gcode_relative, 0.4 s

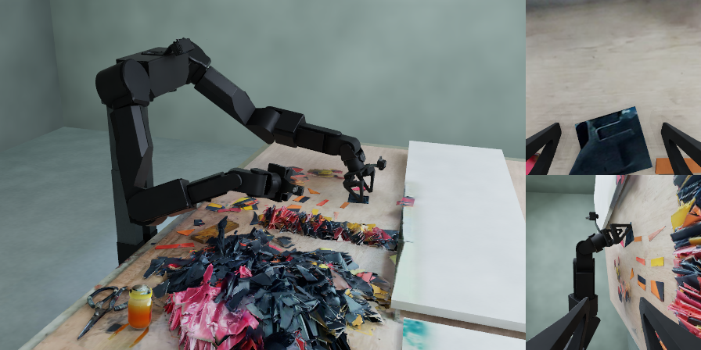R 483 -74 158, 38 89 -26, -10 -24 -97, 50. L 642 242 23, 37 -6 -93, -14 -99 1, 99. Camera 980 -1734 812, -32 88 -34, 94 34 0

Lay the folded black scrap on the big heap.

T1 G91 G1 X0.0 Y0.0 Z0.0 A0.0 B0.0 C0.0 S50.5
T2 G91 G1 X-4.9 Y-0.7 Z-6.0 A0.3 B0.4 C1.2 S100.0
